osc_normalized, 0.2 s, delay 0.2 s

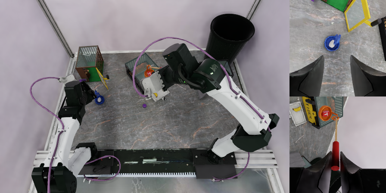R 265 -50 389, 53 51 -67, 58 35 73, 14. L 292 327 182, 82 19 -54, 39 -87 29, 46. Camera -176 1 949, 50 4 -86, 0 -100 -4

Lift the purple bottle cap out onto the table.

[-0.009, 0.150, -0.041, 0.005, 0.006, 0.098, 1.00, 0.000, 0.000, 0.000, 0.000, 0.000, 0.000, -0.10]
